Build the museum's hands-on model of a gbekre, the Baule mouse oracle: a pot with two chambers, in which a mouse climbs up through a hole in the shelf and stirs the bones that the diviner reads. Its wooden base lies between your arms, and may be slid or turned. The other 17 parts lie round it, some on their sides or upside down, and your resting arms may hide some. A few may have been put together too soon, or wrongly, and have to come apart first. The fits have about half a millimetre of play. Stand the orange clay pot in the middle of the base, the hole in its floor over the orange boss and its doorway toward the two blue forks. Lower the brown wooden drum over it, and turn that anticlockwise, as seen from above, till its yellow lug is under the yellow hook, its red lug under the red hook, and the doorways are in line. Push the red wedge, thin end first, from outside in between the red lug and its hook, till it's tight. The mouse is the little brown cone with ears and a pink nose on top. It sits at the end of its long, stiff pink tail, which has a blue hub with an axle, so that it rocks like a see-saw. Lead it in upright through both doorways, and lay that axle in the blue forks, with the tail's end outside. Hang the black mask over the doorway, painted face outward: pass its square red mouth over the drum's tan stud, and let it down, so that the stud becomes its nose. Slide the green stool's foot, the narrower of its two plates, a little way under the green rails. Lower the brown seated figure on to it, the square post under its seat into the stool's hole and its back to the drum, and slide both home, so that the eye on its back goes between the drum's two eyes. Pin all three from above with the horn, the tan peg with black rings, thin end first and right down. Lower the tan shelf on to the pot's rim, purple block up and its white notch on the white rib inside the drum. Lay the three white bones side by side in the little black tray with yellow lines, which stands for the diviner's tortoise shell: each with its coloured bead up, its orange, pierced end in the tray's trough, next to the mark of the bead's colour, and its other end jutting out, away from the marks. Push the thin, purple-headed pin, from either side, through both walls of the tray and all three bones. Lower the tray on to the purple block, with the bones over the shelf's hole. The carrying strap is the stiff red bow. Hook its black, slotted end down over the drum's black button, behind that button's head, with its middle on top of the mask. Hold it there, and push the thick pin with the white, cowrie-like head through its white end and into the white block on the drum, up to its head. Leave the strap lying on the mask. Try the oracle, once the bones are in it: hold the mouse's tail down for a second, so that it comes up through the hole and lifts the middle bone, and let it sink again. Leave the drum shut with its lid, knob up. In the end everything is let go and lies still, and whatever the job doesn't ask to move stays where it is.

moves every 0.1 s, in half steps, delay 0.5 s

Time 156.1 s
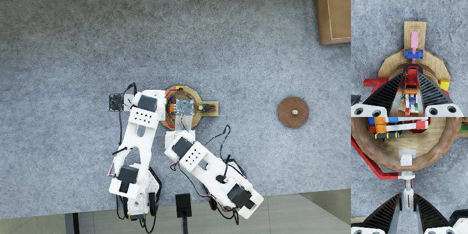C589 R500658238502600500600498499009 L483656261502600501501499600009

hold
hold
hold
hold
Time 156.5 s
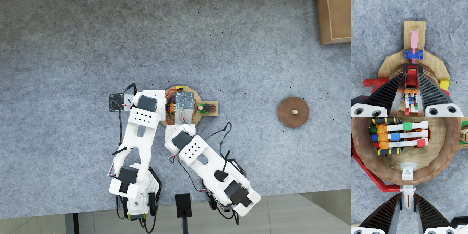C589 R500658241502600500600498499009 L483655261502600501501499600009

L500500500500500500514
L500500500500500500511
L500500500500500500508
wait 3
L500498500502500500500
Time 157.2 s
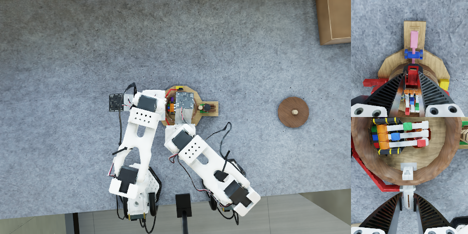C589 R500658241501600500600499499009 L483656261502600501501499600014

L500496500504500498500
R500500500500500500514
R500500500500500500507
hold
R504500496
R504500496
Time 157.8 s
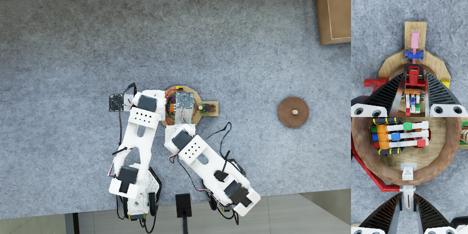C589 R500658241501600500600499499009 L483656261502600500501500600018

hold
R501496494
R497496490496498496500
R496488485
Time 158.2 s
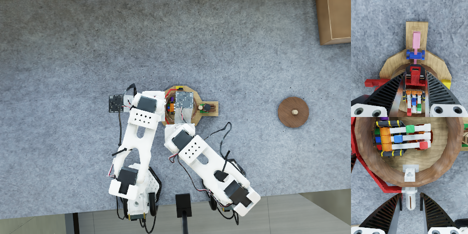C589 R500658242500600501600500499016 L483656261502600501501499600018

R496478483500498500500
R498474486504500502500 L484482500
R495474487504500504500 L470466498498500502500
R505460511507512507500 L455504505496494502500
R514444534511524511500 L448550510494490501500
R538456569515550512508 L468558502494494501482
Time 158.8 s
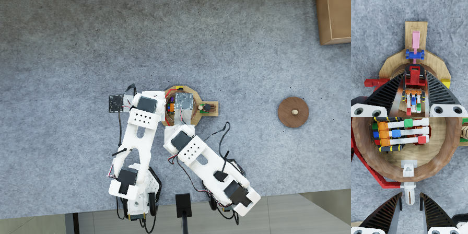C589 R500657240503600499600497499016 L483655261502600502501498600018

R556476593515568510508 L490548501498498500482
R577498582502570500505 L500522500500500500491
R591508567490568497500 L502502500
R600514554490566499500
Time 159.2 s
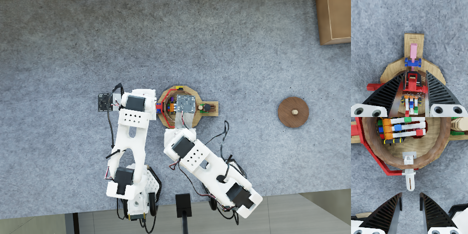C589 R500651241499600502600501493016 L477655262502600501499499600018

R605518547494564499500 L502498504
R607522531496558500500
R611524515496556502500
R613524499496556502500
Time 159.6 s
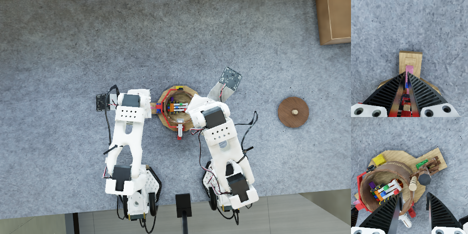C589 R514647257498599510585507448022 L474662262502600501497499600000

R612526489496554502500
R607530476498552502500
R605532466498550502500
R592536456498544502500
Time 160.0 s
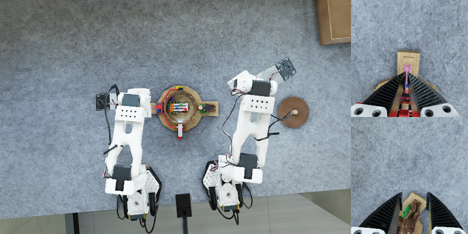C589 R536651265501600504552503415022 L474661263502600502497498600000

R580538451498542502500
R547538463498526504500
R521538478496512504500
R503520494
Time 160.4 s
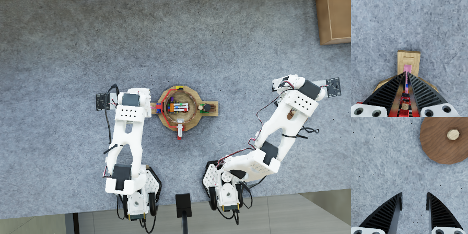C589 R562657261501600501509501400022 L474661263502600501497499600000

R496504502498498502500
R498496502
hold
hold
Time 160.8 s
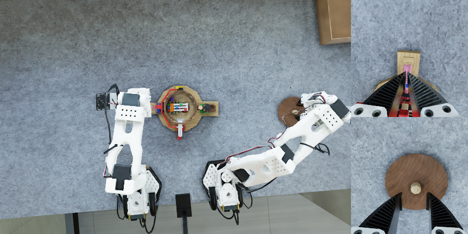C589 R574664254501600501488501401022 L474661263502600502497499600000

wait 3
L500508496
L501516494498498500500
L499520494
L498518498
L500518498
L500516498
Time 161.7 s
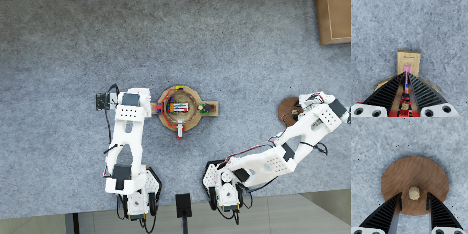C589 R574666254499600499488499401022 L474662263502600501497499600000

L500508500
L500500502502500500500
hold
hold
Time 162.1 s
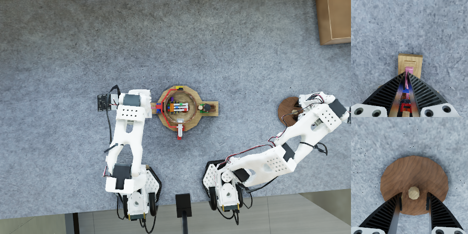C589 R574666254499600499488499401022 L474665262502600501497499600000

hold
hold
hold
hold
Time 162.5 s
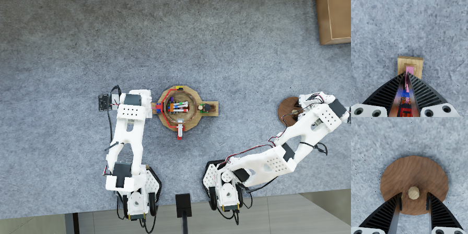C589 R574666254499600499488499401022 L474666262502600500497500600000

hold
hold
hold
hold
hold
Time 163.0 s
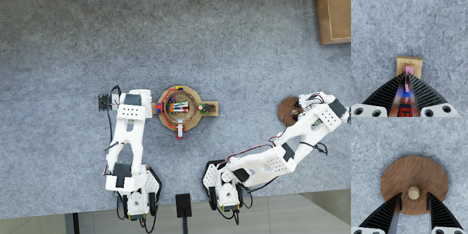C589 R574666254499600499488499401022 L474666262502600500497500600000

hold
L500494500
L500486500502498500500
L500482502
L500484502
L504486502
L508484503502502500500
L502492502
L500498502
hold
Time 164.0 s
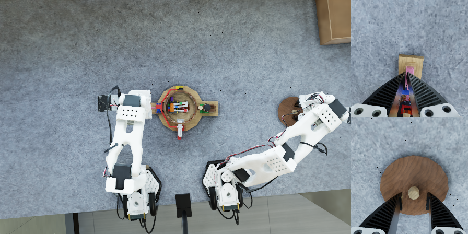C589 R574666254499600499488499401022 L474664262502600501497499600000

hold
hold
hold
hold
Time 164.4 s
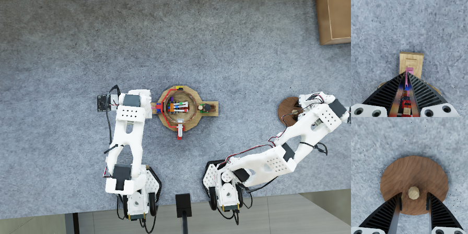C589 R574666254499600499488499401022 L475663262502600500496500600000

hold
L502488498
L502478498
L502470480498492500500
L504464462498484500500
L515458457500452498500
L524454465502422496500
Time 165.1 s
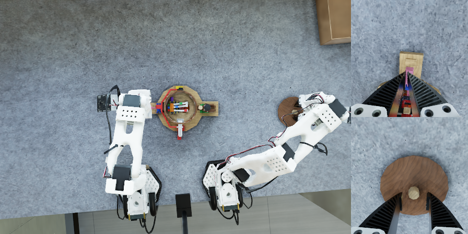C589 R574666254499600499488499401022 L475663262502600501496499600000

L530466481504416496500
L532478498505418495500
L537484508503416492500
L539490513503414492500
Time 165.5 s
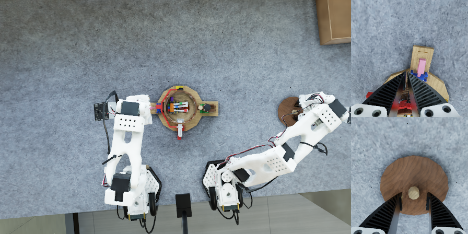C589 R574666254499600499488499401022 L475656257502600501483500599000

L546500523501414490500
L552504534504414486500
L549516542499436490500
L545524548496454496500
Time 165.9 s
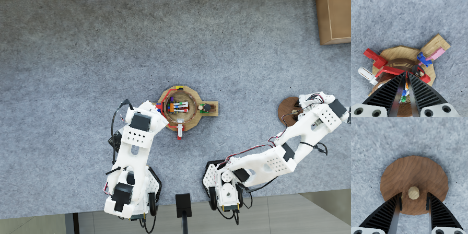C589 R574666254499600499488499401022 L481650254504600505428499569000

L525538527488478503500
L508546503481498510500
L500528498487500507500
L500508502
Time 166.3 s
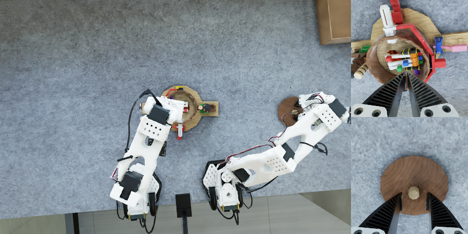C589 R574666254499600499488499401022 L490650260507599510400506508000

hold
hold
hold
hold
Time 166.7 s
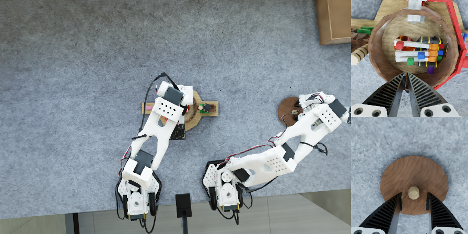C589 R574666254499600499488499401022 L493657263503600502400503498000

hold
hold
L501500494
L501500488496500502500
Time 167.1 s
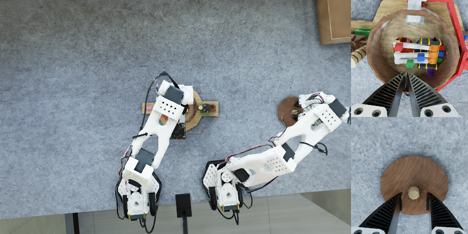C589 R574666254499600499488499401022 L493657264503600503400503498000

L503500490
L505500495502500500500
L505500495
L503500492500502500500
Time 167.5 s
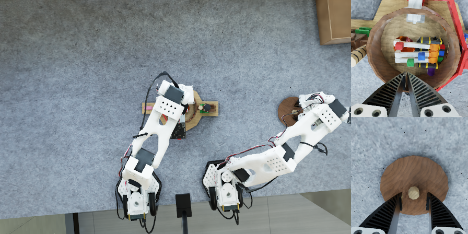C589 R574666254499600499488499401022 L493657264503600503400503498000

L500500496
L498498498
hold
hold
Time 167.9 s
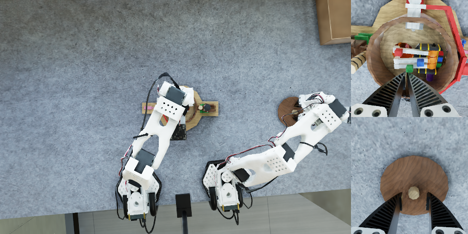C589 R574666254499600499488499401022 L493657262502600500400502497000

hold
hold
hold
hold
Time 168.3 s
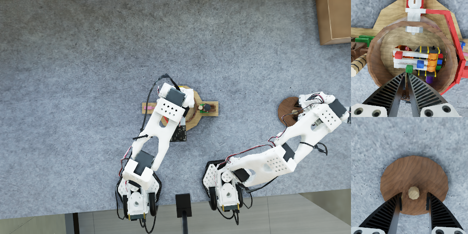C589 R574666254499600499488499401022 L493657261502600500400502498000

hold
L502502498
L503500494
L500500496
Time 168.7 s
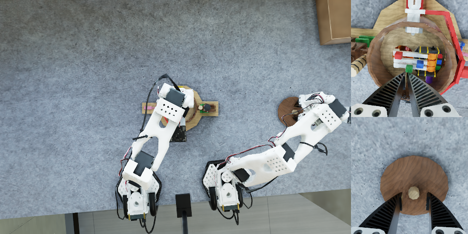C589 R574666254499600499488499401022 L493657261502600500400502498000

hold
hold
hold
hold
hold
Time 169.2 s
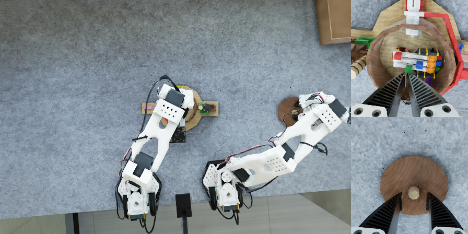C589 R574666254499600499488499401022 L493657261502600500400502498000

L496486502504500498500
L490472503506500497500
L474470481508516497500
L462472459508532499500
L454482462504556502500
L453492474501576506500
L457500485501580508500
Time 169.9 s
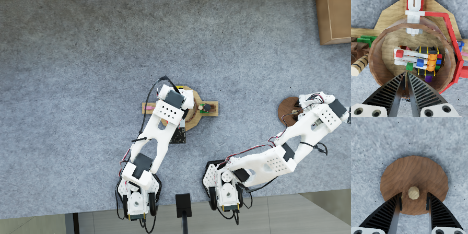C589 R574666254499600499488499401022 L493655261503600503400503498000

L463504492501578506500
L466508498501578506500
L467510504502576504500
L470518513499576506500
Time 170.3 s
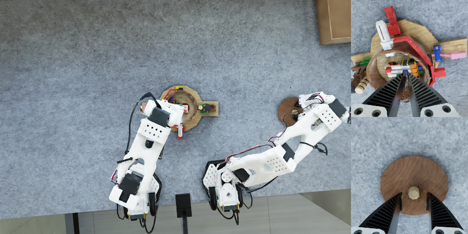C589 R574666254499600499488499401022 L486651254504600504406502533000

L471524521498576504500
L475530539498564504500
L479532556500552502500
L488536537498528502500
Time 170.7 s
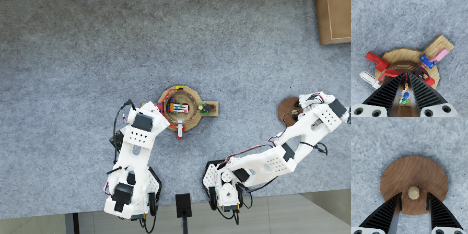C589 R574666254499600499488499401022 L480652253503600503443499582000

L495542509492502501500
L498524500494498501500
L500508498498498500500
hold
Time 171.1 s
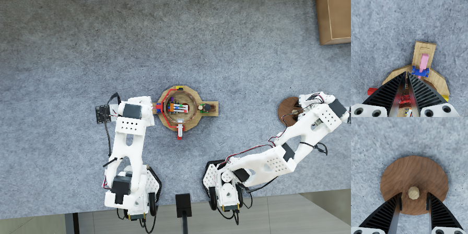C589 R574666254499600499488499401022 L475657261502600502499498600000

hold
hold
hold
hold
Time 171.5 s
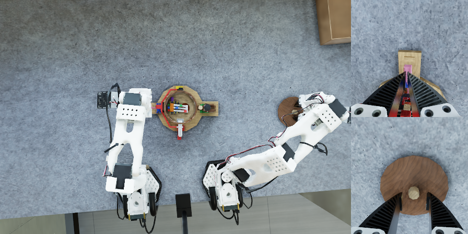C589 R574666254499600499488499401022 L475662263502600500501500600000

L496506498498498500500
L496514498496496500500
L496514498
L496512500
L496512498
L496510498
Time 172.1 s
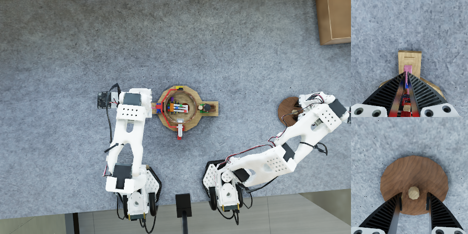C589 R574666254499600499488499401022 L475663263502600500501500600000

L496510500
L496512500500496500500
L498506500500498500500
L502500500500502500500
